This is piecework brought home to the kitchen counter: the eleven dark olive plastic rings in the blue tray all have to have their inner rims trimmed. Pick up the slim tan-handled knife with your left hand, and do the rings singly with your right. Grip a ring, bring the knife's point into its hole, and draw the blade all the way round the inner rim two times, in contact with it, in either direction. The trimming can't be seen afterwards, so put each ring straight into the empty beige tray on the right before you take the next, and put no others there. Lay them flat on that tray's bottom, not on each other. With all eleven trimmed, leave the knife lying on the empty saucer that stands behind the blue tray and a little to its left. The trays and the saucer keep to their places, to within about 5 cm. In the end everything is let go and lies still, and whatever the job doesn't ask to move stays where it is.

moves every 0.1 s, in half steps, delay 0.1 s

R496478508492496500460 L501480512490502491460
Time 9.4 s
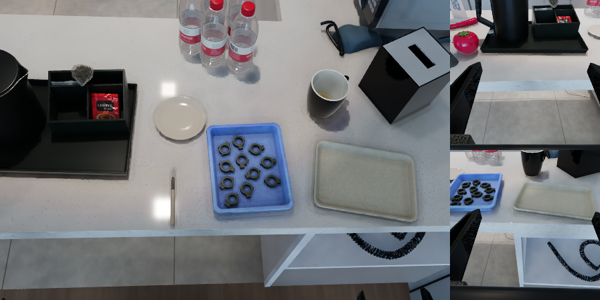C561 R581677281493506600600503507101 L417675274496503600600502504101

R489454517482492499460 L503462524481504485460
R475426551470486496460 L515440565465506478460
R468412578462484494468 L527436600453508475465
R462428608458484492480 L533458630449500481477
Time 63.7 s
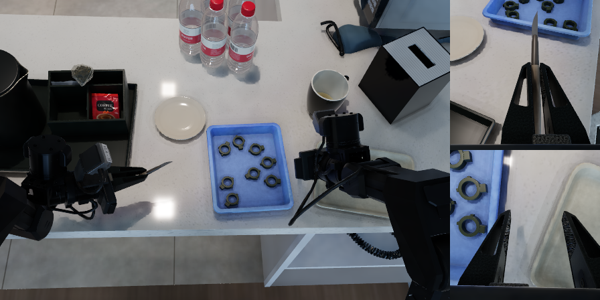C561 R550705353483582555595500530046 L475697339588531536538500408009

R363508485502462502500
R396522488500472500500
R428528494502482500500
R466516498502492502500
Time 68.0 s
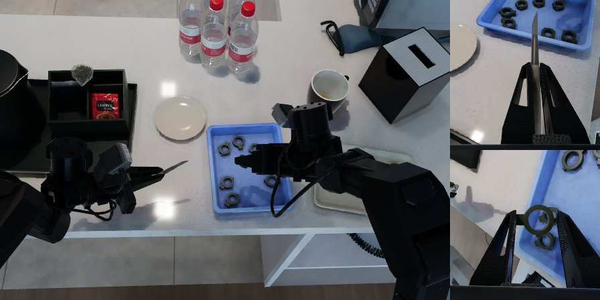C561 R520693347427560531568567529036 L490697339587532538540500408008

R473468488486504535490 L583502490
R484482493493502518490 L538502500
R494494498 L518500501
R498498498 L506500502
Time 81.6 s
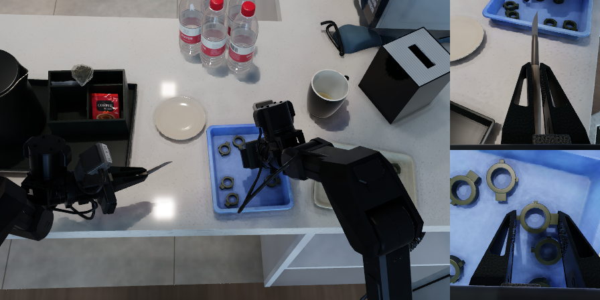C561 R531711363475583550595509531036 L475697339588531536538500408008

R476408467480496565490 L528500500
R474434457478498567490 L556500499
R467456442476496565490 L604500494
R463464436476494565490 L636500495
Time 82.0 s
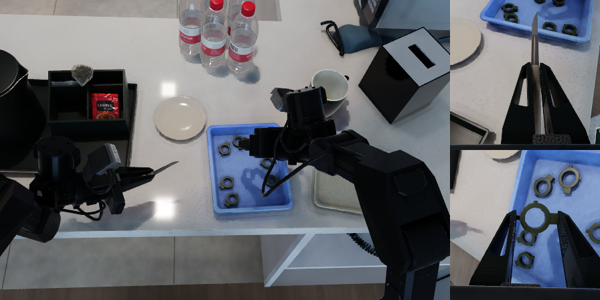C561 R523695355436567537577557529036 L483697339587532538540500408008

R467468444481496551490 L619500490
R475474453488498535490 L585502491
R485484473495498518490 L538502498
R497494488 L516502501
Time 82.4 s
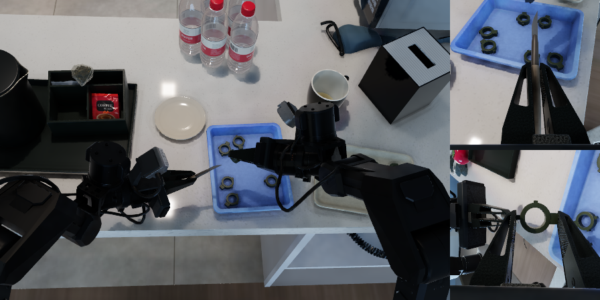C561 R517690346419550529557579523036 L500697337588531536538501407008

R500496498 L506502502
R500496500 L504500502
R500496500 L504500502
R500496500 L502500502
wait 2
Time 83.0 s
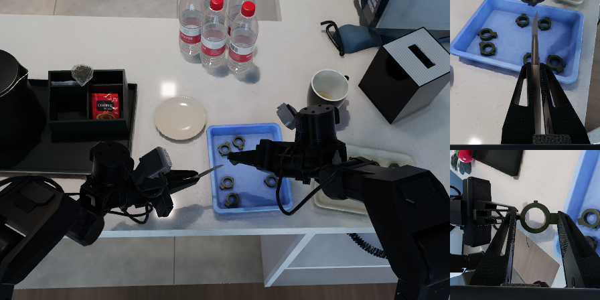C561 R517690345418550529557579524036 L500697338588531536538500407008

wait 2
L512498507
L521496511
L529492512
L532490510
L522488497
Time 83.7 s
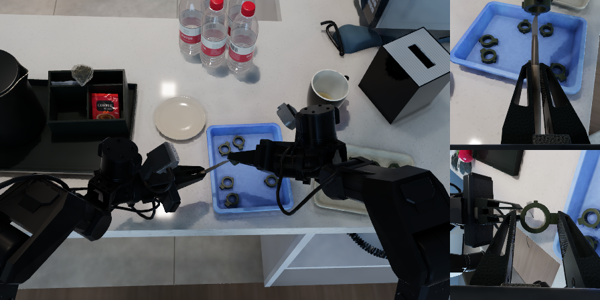C561 R517690345418550529557579523036 L505696341588531537538500408008

L515490485
L511502487
L513512491
L508516504
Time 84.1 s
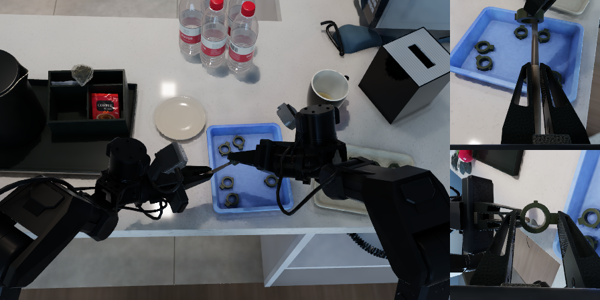C561 R517690345418550529557579523036 L507695340588530537539501408008

L503520514
L495510520
L489506519
L483496517
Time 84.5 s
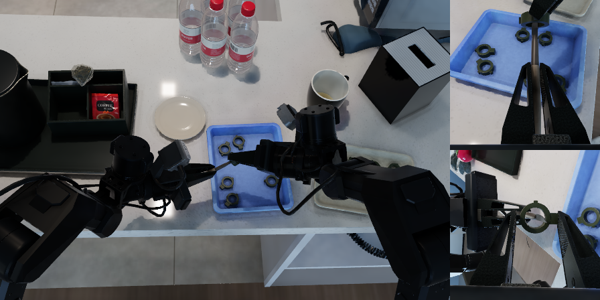C561 R517690345419550529557579523036 L508696342589530535537500407008

L481490515
L482482507
L480478501
L486476491
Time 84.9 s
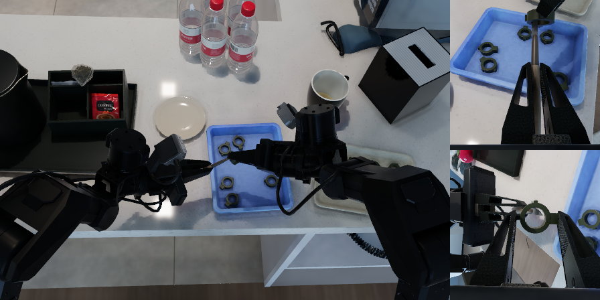C561 R517689346418550529556579524036 L506694342588532535537498407008

R502504498 L491478483
R502504498 L499486478
L505490476
L511498479
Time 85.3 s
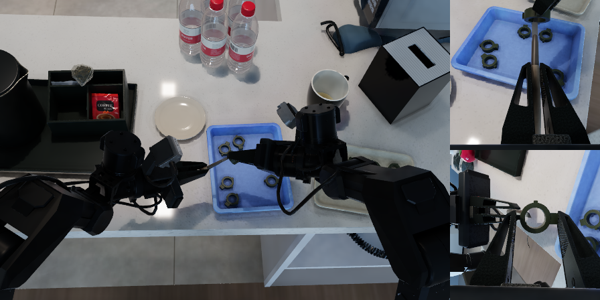C561 R517689345418549529556579524036 L505693340587532537539500408008

L515508481
L517514489
L516522493
L512522503
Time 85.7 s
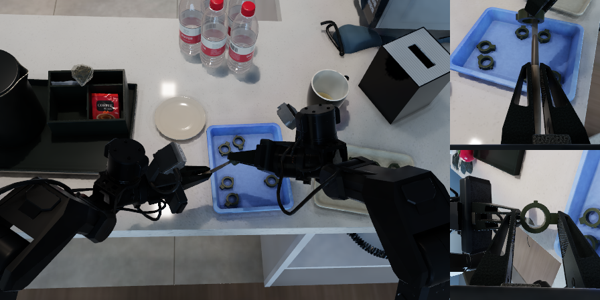C561 R517690345418550529557579523036 L507695339587531538539501408008

L507522510
L501514518
L495512522
L489502519
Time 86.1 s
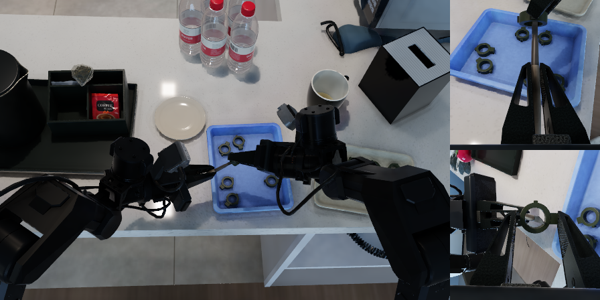C561 R517690345419551529557579523036 L508696341588530536538500407008

L483494519
L479488513
L480480507
L482478497
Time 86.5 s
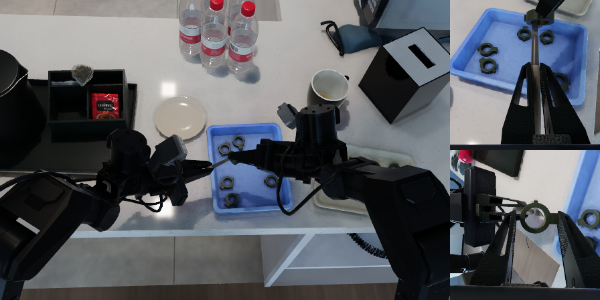C561 R517690346418550529557579524036 L506695342589531534537499407008

L487474489
L493478484
L499484478
L507494476
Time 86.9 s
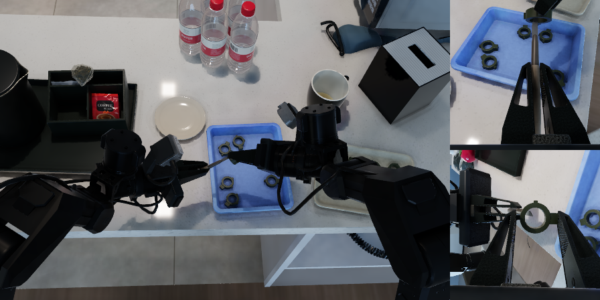C561 R517689345418549529556579524036 L505693340588532536538499408008

L511500477
L515510483
L517516489
L516520497
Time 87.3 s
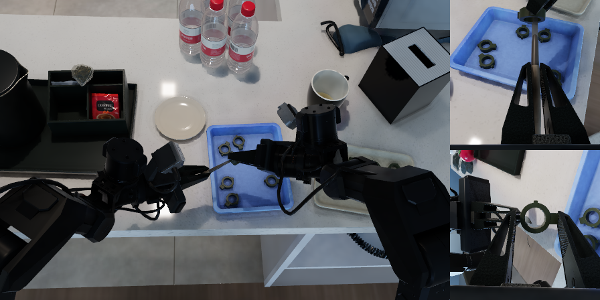C561 R517689345418550529557579524036 L506694339587531538540501408008

L514524503
L507520512
R498496500 L501516518
R498496500 L493506522
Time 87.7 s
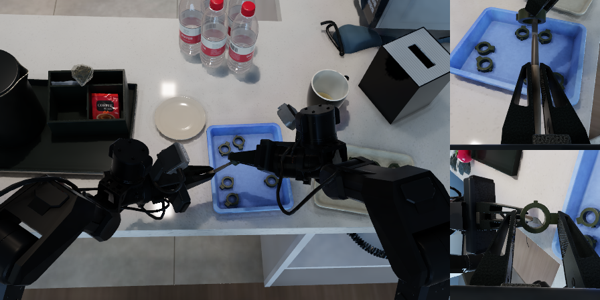C561 R518690345419551529557579523036 L508696341588530537538501408008

R498496500 L487502519
L483492515
L481486513
L488488495
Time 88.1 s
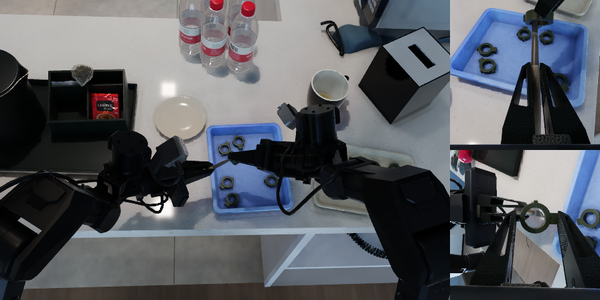C561 R517690346419550529557579524036 L507696342589531534536499407008

L497492482
L501496482
L503496488
L500496496
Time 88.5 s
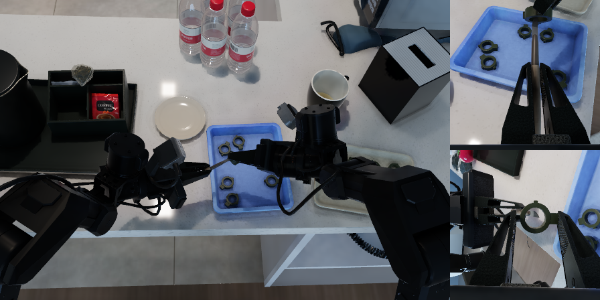C561 R517690345418550529557579524036 L506695341588531536538500408008

hold
hold
hold
hold
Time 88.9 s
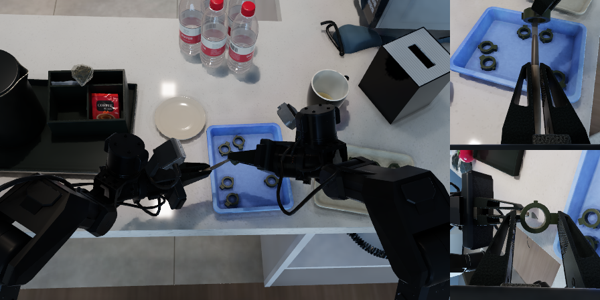C561 R517690345418550529557579524036 L506695341588531536538500408008

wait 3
R522492507500500498490 L484508491
R543486514500502496490 L467516484
R591492521503512484490 L429522484
R623502517505518474490 L396520490
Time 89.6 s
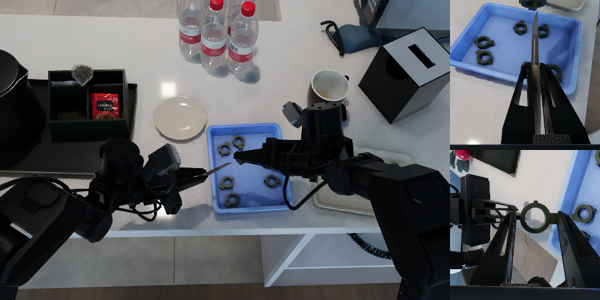C561 R525689346421554529561576523036 L501697337589531534536500407008

R642514510506522466490 L378508503
R644522504506524462490 L375498511
R642528498504528458490 L401492515
R640528496504528456490 L427494512
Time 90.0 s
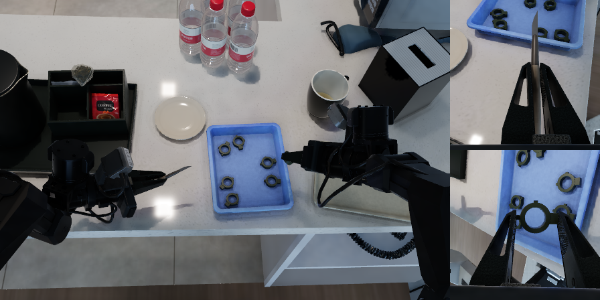C561 R552694348445571543582555515036 L479698338588531536538500407008

R640526496504526456490 L464498504
R640526496504528456490 L486500501
R642528496504528456490 L496502500
R640526496506526458490
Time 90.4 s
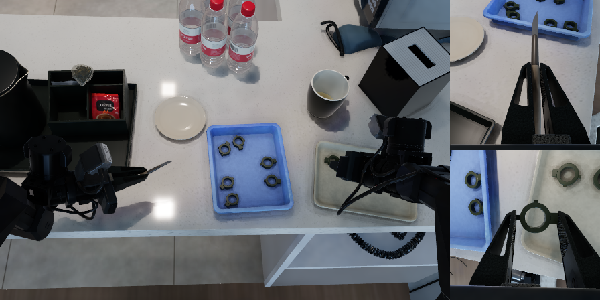C561 R580699347479582553597525501036 L475697339588531537538500408008

R634540495506524462490
R629556493504522466490
R589576491499516478490
R551584491499510490490
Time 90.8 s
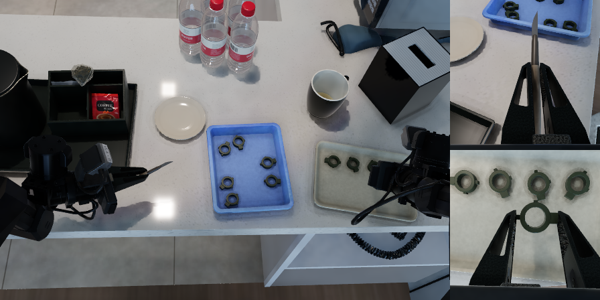C561 R604708348506581558599502487036 L475697339588531536538500407008

R518564493
R510542493
R506516498
R506506498
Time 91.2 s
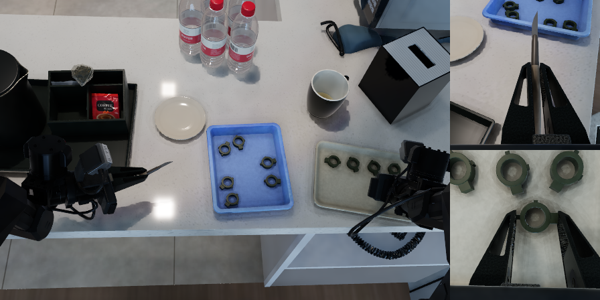C561 R605717347507582557599501486036 L475697339588531536538500408008

R506502498
R504502498
R504502498
R504502498
R504502498
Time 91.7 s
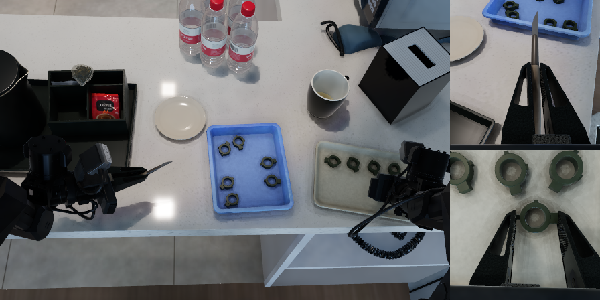C561 R605717347508581558599501486036 L475697339588531536538500408008

hold
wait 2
R500490500500500500514
R500480500500500500507
R482446503498498500505
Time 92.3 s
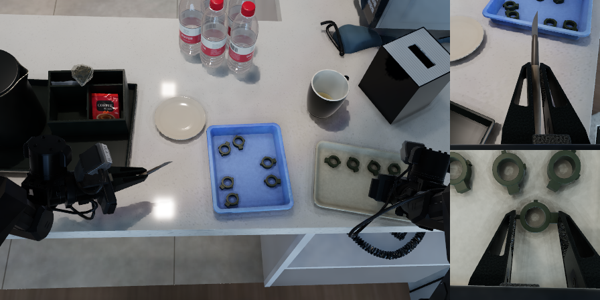C561 R606717346507582556599501486044 L475697339588531536538500408008

R465410514502494498500
R416418530508488498500
R378450537508486500500
R352486532500480502500
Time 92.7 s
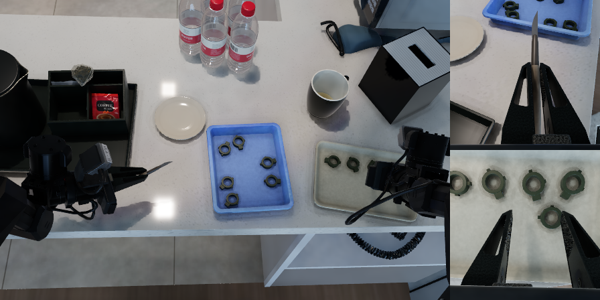C561 R593705349506582557599500490043 L475697339588531536538500408008

R352494532500480500500
R352494534502480500500
R350496532502478502500
R352496532502478502500
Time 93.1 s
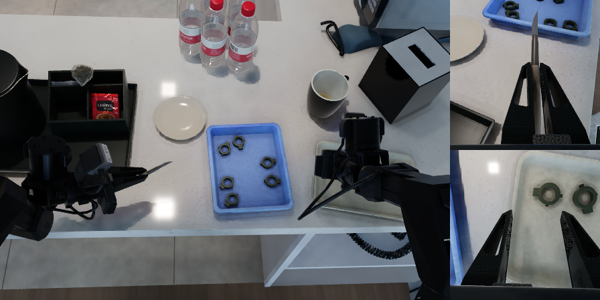C561 R566704355499582557600500502043 L475697339588531536538500408008

R354496532502480500500
R352496532502480502500
R350496532502482502500
R354502530502484502500
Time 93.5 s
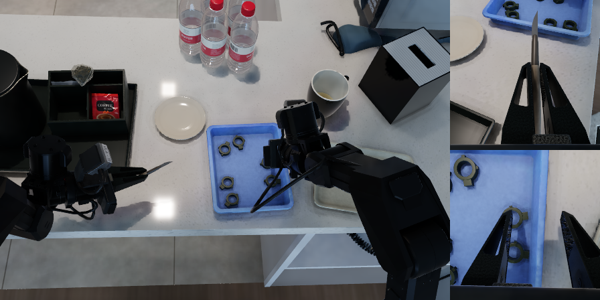C561 R539705361493582557599500513043 L475697339588531536538500408008

R354510530502484502500
R391522522500488500500
R423532514500492500500
R464520506
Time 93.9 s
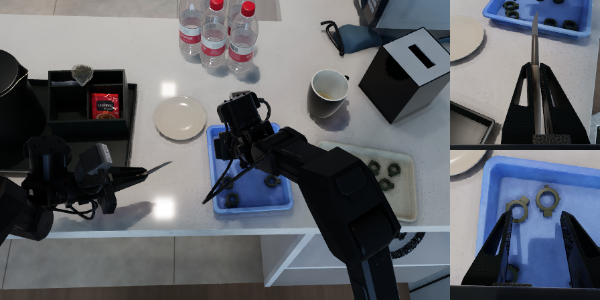C561 R518709365488582556598499521043 L475697339588531536538500408008

R484504503
R494492500
R494490500
R494490500
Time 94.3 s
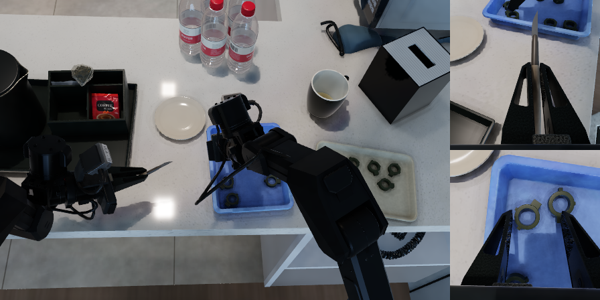C561 R517711366489582556598499521043 L475697339588531536538500408008

R494492500
R494494500
R496496500
hold
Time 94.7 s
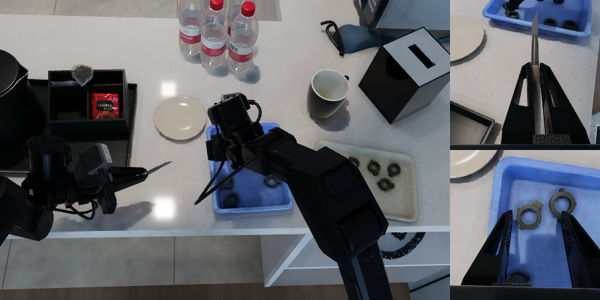C561 R517710366488582556598500522043 L475697339588531536538500408008

hold
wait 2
R494516498500500500491
R490532495500500500491
R492538494500500500495
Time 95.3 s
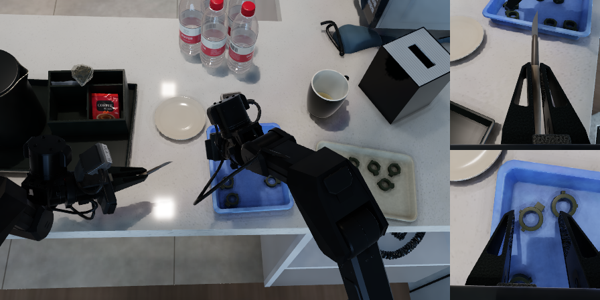C561 R515711366487581557598500521035 L475697339588531536538500408008

R498540492
R502530496
R500524498
R500516498
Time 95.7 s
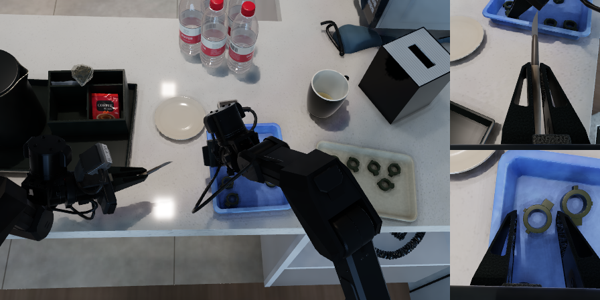C561 R515716365487581557598500521035 L475697339588531536538500408008

R502510498
R502506498
R502504498
R502504498
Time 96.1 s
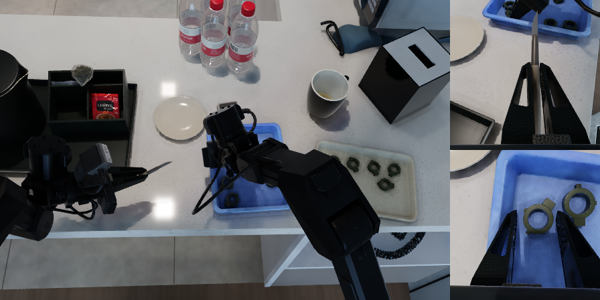C561 R515717365488581557598500521035 L475697339588531536538500408008

R502504500
hold
R500502500498500500466
R500502500498500500466
R502502500500500500475
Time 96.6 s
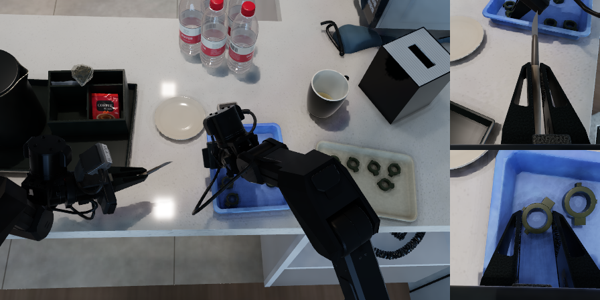C561 R515717365488582556598500521026 L475697339588531536538500408008

R502502500500500500475
R500500500500500500475
hold
hold
